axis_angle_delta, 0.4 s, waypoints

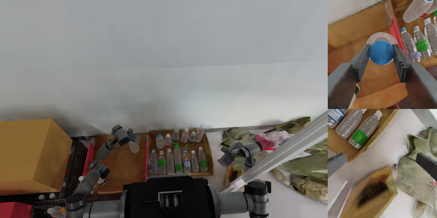R 317 -395 299, 31 1 -95, 64 -74 20, 92. L 453 207 333, 23 -11 -97, -39 -92 1, 28. Camera -85 27 1486, 56 -4 -83, -7 -100 0

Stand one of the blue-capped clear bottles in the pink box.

right position: 0.0 0.0 0.0; rotation: -0.77 -0.39 0.50 0.1
left position: -7.1 11.7 -4.3; rotation: -0.03 -0.06 1.00 6.7; gripper: 0.0
